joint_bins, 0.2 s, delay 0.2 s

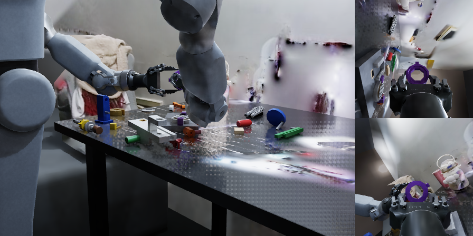R joints -12 53 -75 67 107 27 -47, 549 -6 141, 44 90 8, 78 -33 -54, 66. L joints 22 -48 61 -68 -145 25 45, 549 6 145, 45 -89 7, 8 12 99, 66. Camera -278 -1018 304, 61 76 -22, 78 -62 0

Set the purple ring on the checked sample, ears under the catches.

128 128 128 128 128 128 128 64 128 128 128 128 128 128 128 76
